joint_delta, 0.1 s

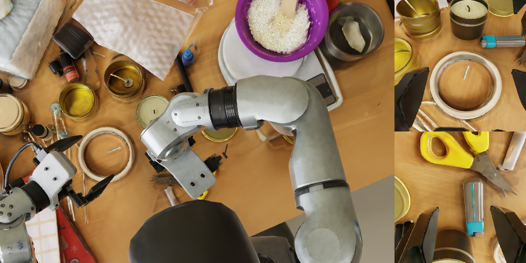R joints -93 -28 87 8 -19 -35 70, 213 -7 45, -6 -3 -100, -30 95 -1, 48. L joints -14 47 -3 -2 -19 12 -67, 254 125 61, 28 -83 -48, -95 -32 1, 82. Camera 105 -8 963, 14 -5 -99, -36 -93 0

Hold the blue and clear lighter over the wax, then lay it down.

R489517496502460485479499
